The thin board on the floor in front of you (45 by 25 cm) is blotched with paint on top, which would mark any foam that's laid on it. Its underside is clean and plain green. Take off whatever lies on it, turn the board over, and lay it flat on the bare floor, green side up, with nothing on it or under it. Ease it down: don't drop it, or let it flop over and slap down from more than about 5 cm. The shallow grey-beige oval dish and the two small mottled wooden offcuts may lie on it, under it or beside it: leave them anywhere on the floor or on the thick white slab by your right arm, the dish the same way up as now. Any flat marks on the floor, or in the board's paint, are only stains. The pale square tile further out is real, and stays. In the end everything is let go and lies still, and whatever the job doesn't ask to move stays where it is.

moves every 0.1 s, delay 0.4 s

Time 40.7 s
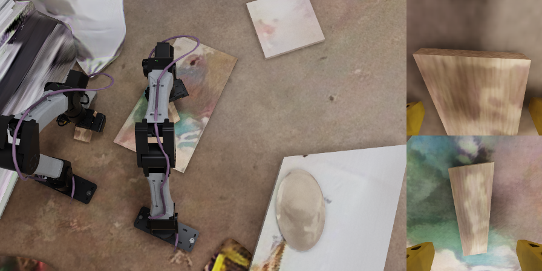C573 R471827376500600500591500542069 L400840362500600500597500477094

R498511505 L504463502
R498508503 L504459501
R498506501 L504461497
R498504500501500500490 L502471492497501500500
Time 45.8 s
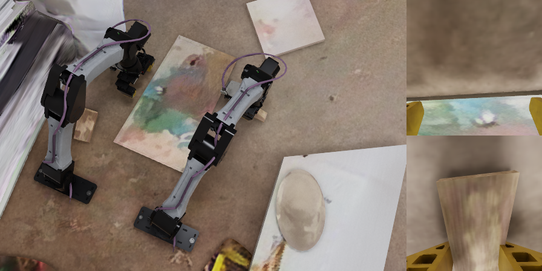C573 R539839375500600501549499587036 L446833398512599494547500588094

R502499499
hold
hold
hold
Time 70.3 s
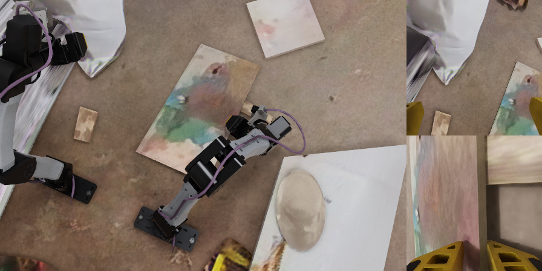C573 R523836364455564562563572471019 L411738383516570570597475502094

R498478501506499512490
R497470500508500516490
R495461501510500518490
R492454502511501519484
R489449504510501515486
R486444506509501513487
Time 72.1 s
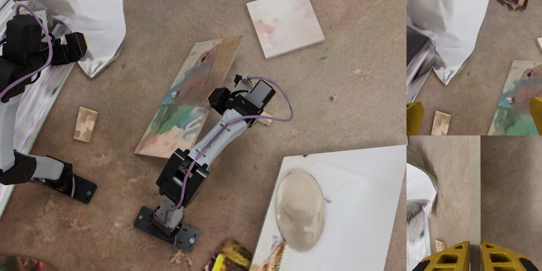C573 R504796373457571557569566470009 L411738383516570570597475502094

R492448500501506489493
R496454502503507494493
R499467504504507499493
R500477504505507501493
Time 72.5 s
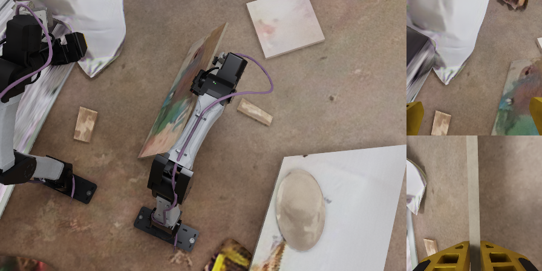C573 R495786376472584546583545467008 L411738383516570570597475502094

R500480504506506503493
R499478506508506503493
R498477508510505503493
R499475510511505503493
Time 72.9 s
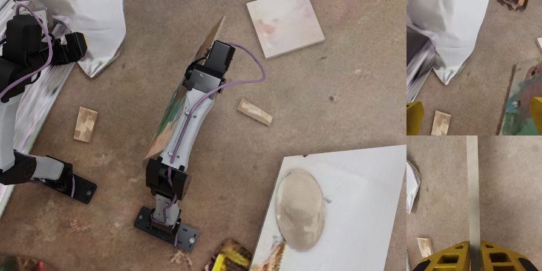C573 R495779375479588542586537464008 L411738383516570570597475502094

R499476510511504502493
R499476509511503501493
R498479507510501501493
R497482503508500501493
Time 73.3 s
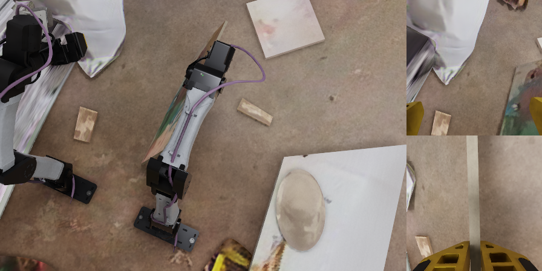C573 R495780374480589541584537461008 L411738383516570570597475502094

R497486500505499501493
R498492499
R500498500
R501503499
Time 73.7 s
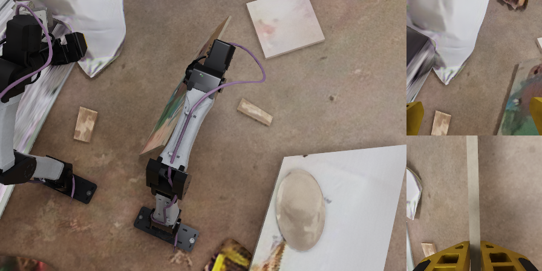C573 R495776377480586547583540461008 L411738383516570570597475502094

R501504499
R501504499
R501504499
R501504499
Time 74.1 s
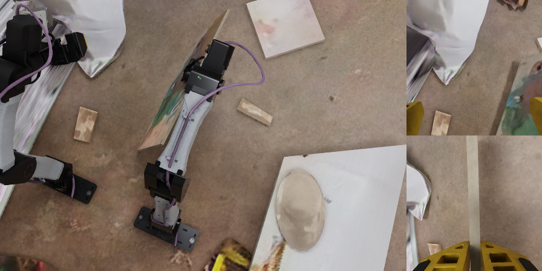C573 R494773377479584550583543463008 L411738383516570570597475502094

R501503499
R501503500
R501503500
R501503501
R501503501
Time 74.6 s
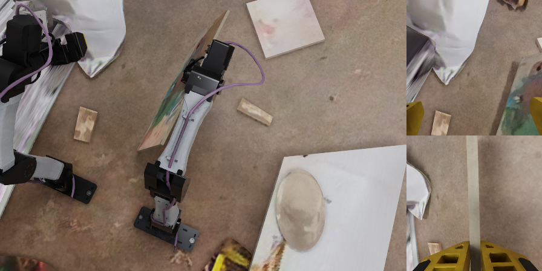C573 R494773376479584550583543463008 L411738383516570570597475502094

R500502501499500498493
R499501501498499496493
R498499499496497491493
R496498498494495487493
R495501497492492483493
R496507495490491479493
R498512493488490475493
R501514492487489471493
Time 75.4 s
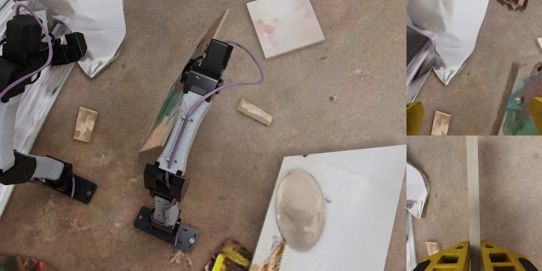C573 R493771376482585549586538465008 L411738383516570570597475502094

R503515494487489467493
R505515496489488463493
R507517499491489460493
R510519500492490458493
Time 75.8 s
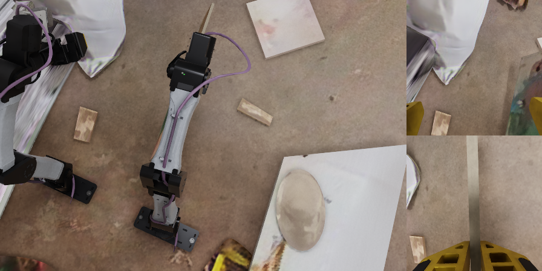C573 R487770375492590543595520475008 L411738383516570570597475502094

R512521501495492457493
R514516502499494455493
R515514504504496455493
R515514508506498454493
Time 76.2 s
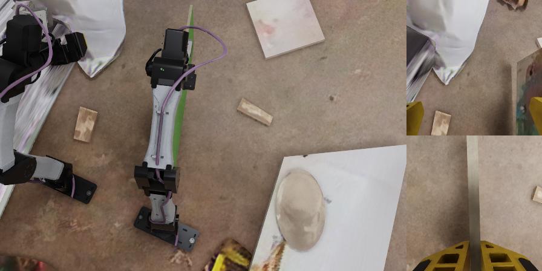C573 R481776375509593535599494492008 L411738383516570570597475502094

R516525511504501453493
R518535514502503452493
R519543516501506452493
R520550517500509453493
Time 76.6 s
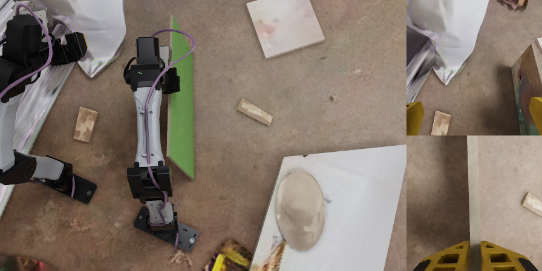C573 R474783374526589537596471503008 L411738383516570570597475502094

R500500500500500500493
R500500500500500500493
R510498499500502496492
R510504498499502490493
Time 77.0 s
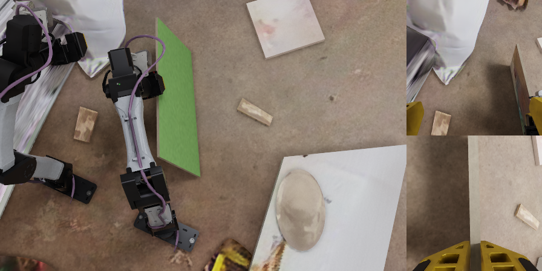C573 R467786376535583544591459507008 L411738383516570570597475502094

R510504499499502490493
R510504499499502490493
R510504499499502490493
R510504498499502490493
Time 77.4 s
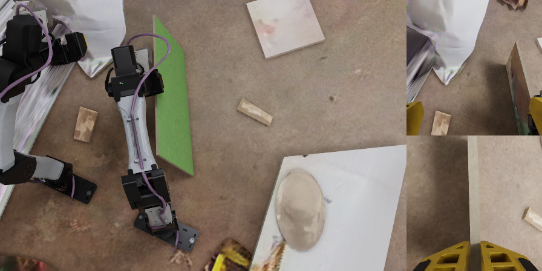C573 R465784376527585545594466508008 L411738383516570570597475502094

R510504498499503490493
R510504499499503490493
R510504499499503491493
R511503499499503492493
R512503499499503492493
R512503499499503493493
R512503499499503493493
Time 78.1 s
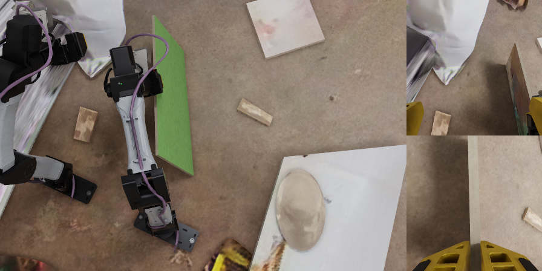C573 R465784376528585545593465508008 L411738383516570570597475502094

R513502499499503494493
R512502499499502494493
R512502499498502495493
R511502499498502495493
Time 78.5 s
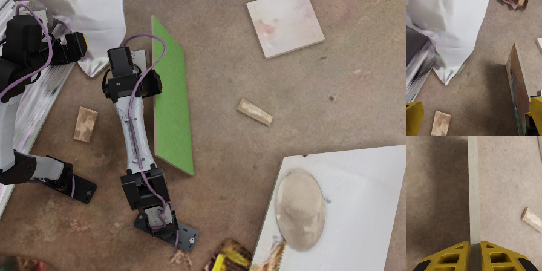C573 R464785376529584545593463508008 L411738383516570570597475502094

R511494499498502495493
R511486499499502495493
R511476499499502497493
R509465498
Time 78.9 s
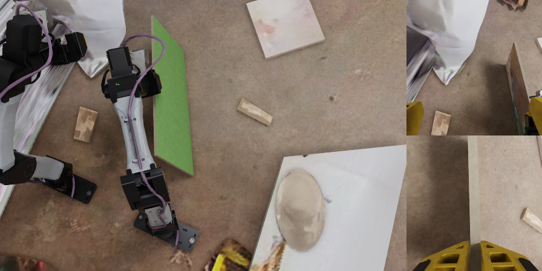C573 R464785376530584546592463508008 L411738383516570570597475502094

R511459497
R513457496503499502493
R521463497504498502493
R527470499503497503493
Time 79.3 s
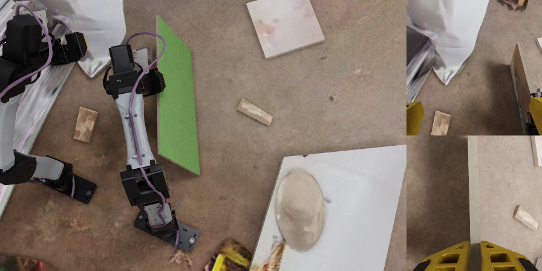C573 R469784377536584541590458507008 L411738383516570570597475502094

R530478500503496503493
R528480502505495505493
R518484505507493506493
R510487508508492507493
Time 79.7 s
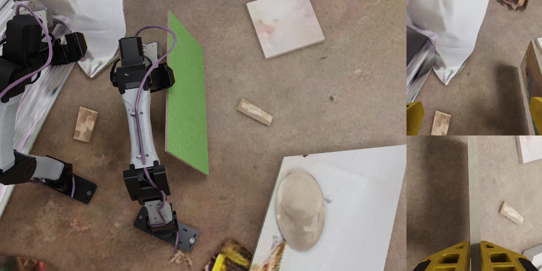C573 R479778377540583539589455505008 L411738383516570570597475502094

R499490509510491508493
R492489509511491508493
R486489510513492508493
R483491511513492508493
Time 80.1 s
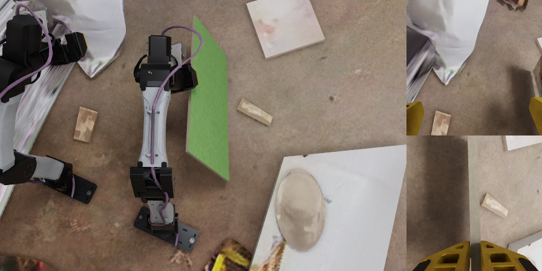C573 R494780375543584532588453504008 L411738383516570570597475502094

R482493511512493508493
R482494511511493509493
R481494512510493509493
R481494512509493509493
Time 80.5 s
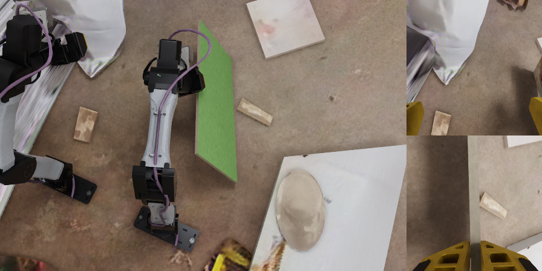C573 R497783375543584534588452506008 L411738383516570570597475502094

R480492511508493509493
R480490510508493509493
R480489509508493510493
R479488509508493510493
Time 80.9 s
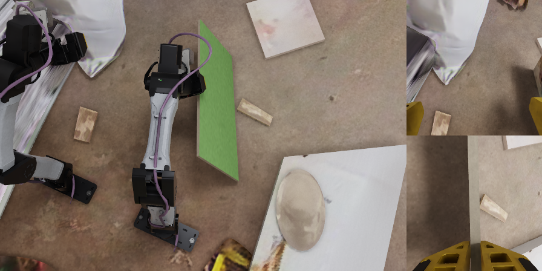C573 R497786375544582536587452505008 L411738383516570570597475502094

R479488509508493510493
R479488509508493510493
R480488509507494510493
R481488508507494509493
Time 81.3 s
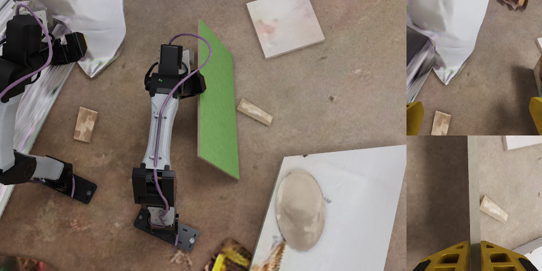C573 R497786375544582536587451505008 L411738383516570570597475502094

R483488507506494508493
R486489506506495506493
R490489505505497504493
R495490504504499501493
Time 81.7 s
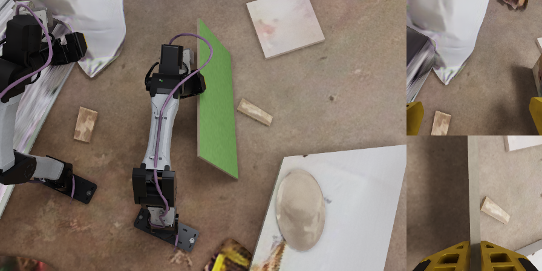C573 R496786376541583538589454505008 L411738383516570570597475502094

R500491504504501500493
R503492503503502499493
R504493503503502499493
R504495502502502499493
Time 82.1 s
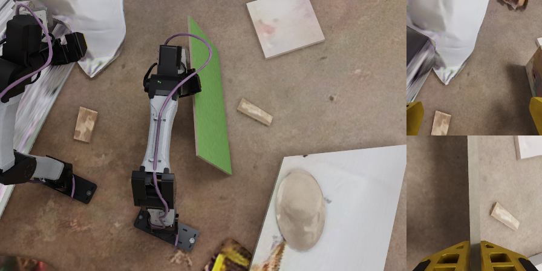C573 R492785376533585541591460509008 L411738383516570570597475502094

R504497501
R504499500
R503499500
R503499500
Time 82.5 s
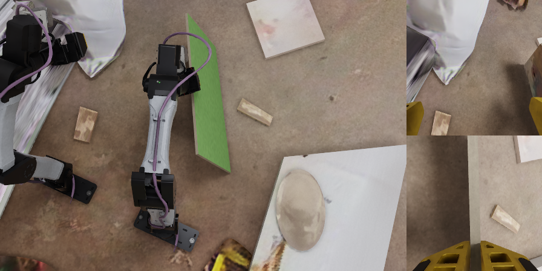C573 R492784377533584543591460509008 L411738383516570570597475502094

R503499500
R503499500
R503499500
R503499500
R502499500
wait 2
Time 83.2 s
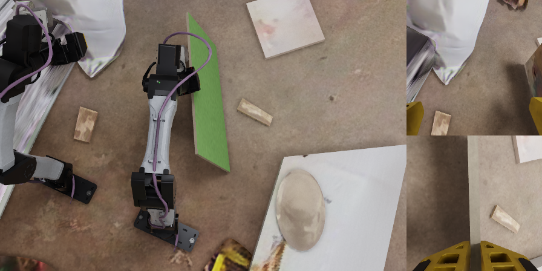C573 R492784377533584543591460508008 L411738383516570570597475502094

hold
hold
R499502500501501499493
R498503500501502498493
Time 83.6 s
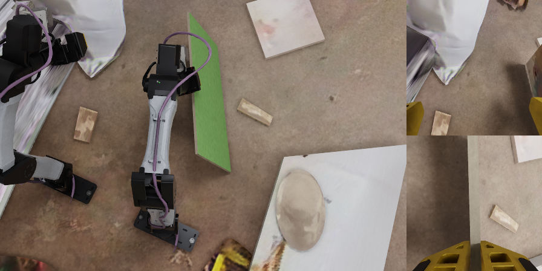C573 R492783377534583543591459507008 L411738383516570570597475502094

R494506500501502495493
R488510498500501493493
R481517497499500491493
R477523496498500489493
R476527495498502486493
R478528495499503483493
R480528494500504481493
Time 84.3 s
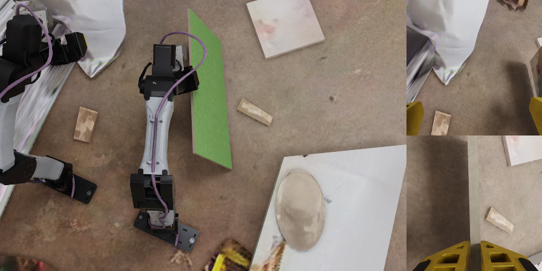C573 R490782378539580546588453505008 L411738383516570570597475502094

R482528495501505480493
R484529495501506480493
R485531496501507479493
R486537497500507477493
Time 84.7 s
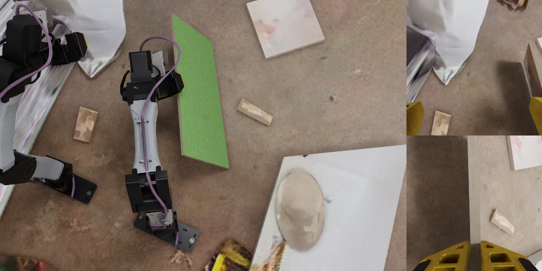C573 R479789377548574547581442509008 L411738383516570570597475502094

R487543496499507475493
R487547494498507475493
R487548493499507477493
R488551492500507476493
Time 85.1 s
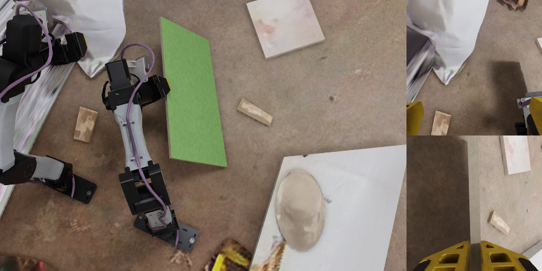C573 R470793377558564550572431505008 L411738383516570570597475502094

R488553490501507475493
R490554489502507477493
R493553488502506480493
R498548488503506488493
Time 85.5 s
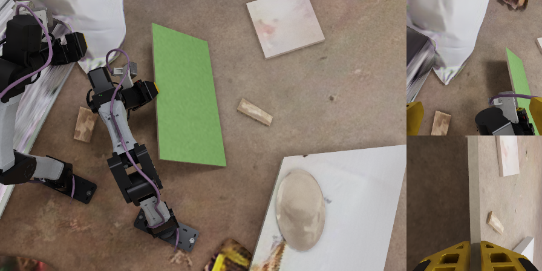C573 R463803378569553549558419506008 L411738383516570570597475502094

R500548489502506495493
R501547489501505502493
R501550489500505509493
R501552489499505514493
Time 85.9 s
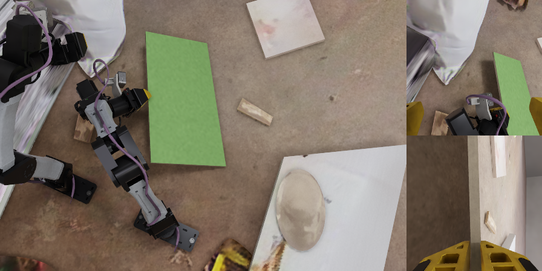C573 R456815378578538550541409505008 L411738383516570570597475502094

R500556488499505518493
R499558488498505520492
R499559487496505523492
R499557487495506524492
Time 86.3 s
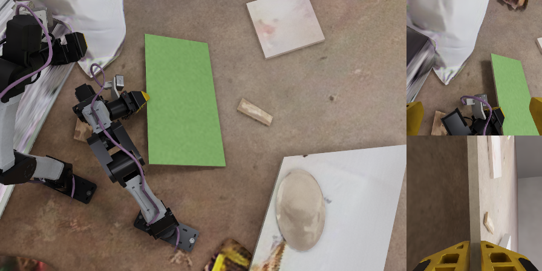C573 R456817378579534550538408504008 L411738383516570570597475502094

R499557486495506524492
R500554486495506523492
R500553485495506522491
R500551484494506521491
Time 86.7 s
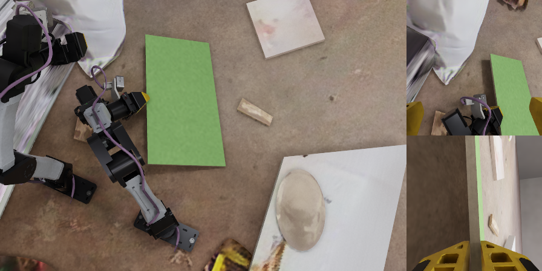C573 R455820379578536552541409502009 L411738383516570570597475502094

R500549484494506520491
R501548484494506519491
R501548484494506519491
R501545484494506518491
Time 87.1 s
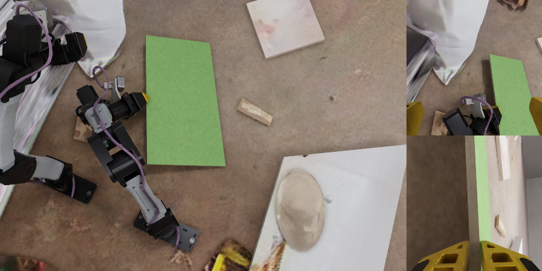C573 R455822379576539552545410502010 L411738383516570570597475502094

R502540484493506515490
R504534484493505512490
R504528485493505509490
R504523486493504506490
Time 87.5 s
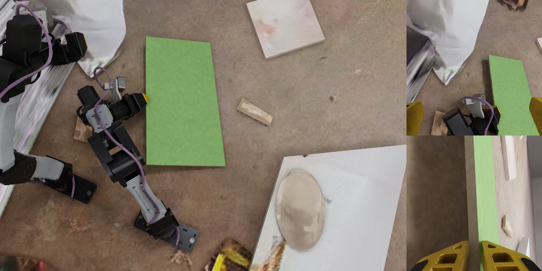C573 R454826379573543553550414501011 L411738383516570570597475502094

R503517489494503504490
R503515489494503502490
R503513489494502501490
R503509491495501500490
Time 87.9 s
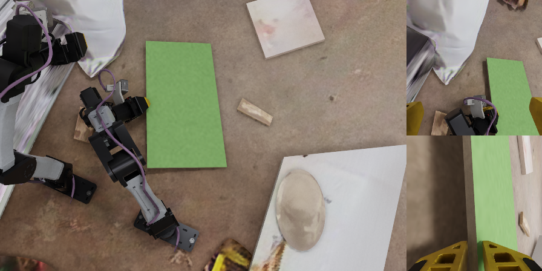C573 R454830378570551550558419501013 L411738383516570570597475502094

R502503494496500498490
R501498497498499497490
R501496499499499496490
R500494500499498496490
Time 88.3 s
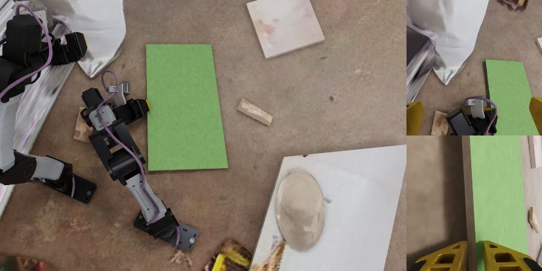C573 R455834376569555547562421502013 L411738383516570570597475502094

R500494501500498496490
R500494501500498497490
R500494501500498497490
R500494501500498497490
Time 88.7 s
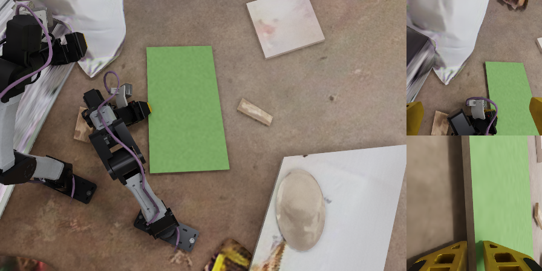C573 R455836375569556545562422502013 L411738383516570570597475502094

R500495501500498497490
R500495501500498497490
R500495501500498497490
R499495501500498500514
R498495501500498503505
R496495501500499505508
R491499501498498508500
R487496501498498508509
R483496501498498509507
R480492501498498508511
R479489501498498507507
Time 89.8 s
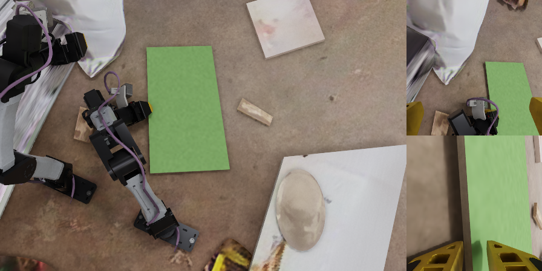C573 R455835375569556546563422501022 L411738383516570570597475502094

R476485500497497506500
R474483498497497505500
R476475497496497505500
R479469496496497505500
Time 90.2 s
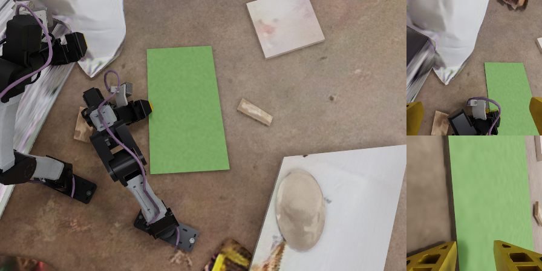C573 R454833376568558545565424499035 L411738383516570570597475502094

R484465495496498504500
R486464494495498504500
R488470493495498503500
R489477492494497503500
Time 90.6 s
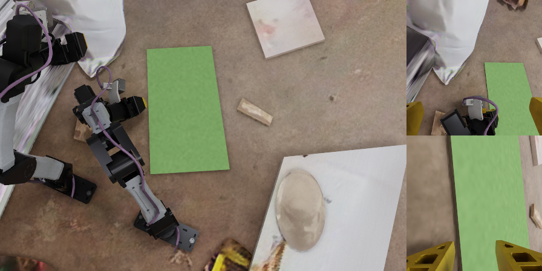C573 R449826377567558547566425499035 L411738383516570570597475502094

R491485492494497503500
R492490494494497503500
R491494495495497504500
R490496496496497504500
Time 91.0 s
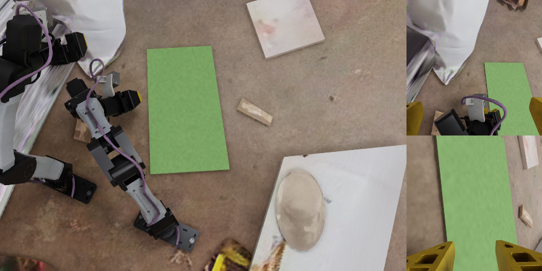C573 R447816377567558547566425498035 L411738383516570570597475502094

R490497497496497504500
R489497497497497505500
R489497498497497505500
R490497498497497504500
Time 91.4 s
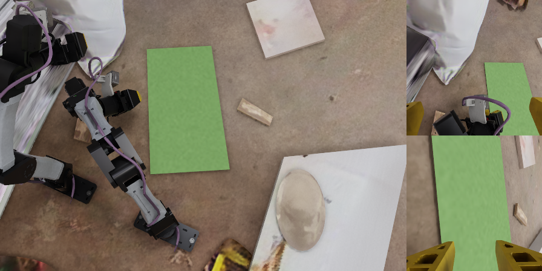C573 R448814376568558546565424499035 L411738383516570570597475502094

R493498499498498503500
R497500499
hold
hold
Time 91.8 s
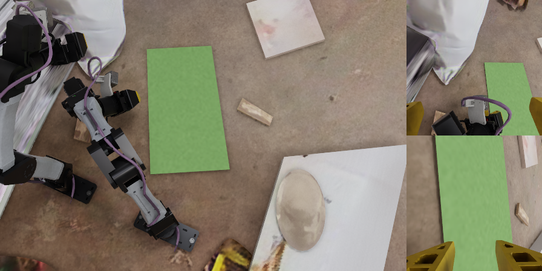C573 R446813375565560546568426501035 L411738383516570570597475502094

hold
hold
hold
hold
